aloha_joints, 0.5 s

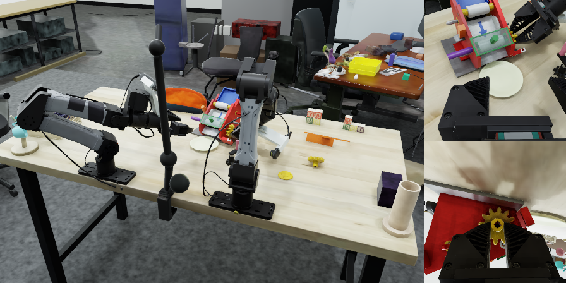R joints 3 102 56 -18 -41 108, 377 -103 45, 30 68 -67, -95 18 -23, 18. L joints -46 35 10 7 -7 -2, 227 50 134, 75 -59 -31, -62 -79 1, 92. Camera -879 -484 740, 81 31 -49, 36 -93 0
[-0.809, 0.606, 0.169, 0.129, -0.125, -0.039, 0.99, 0.049, 1.777, 0.979, -0.315, -0.721, 1.884, 0.20]

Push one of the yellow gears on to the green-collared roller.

[-0.809, 0.606, 0.169, 0.129, -0.125, -0.039, 1.00, 0.091, 1.778, 0.987, -0.289, -0.700, 1.930, 0.01]
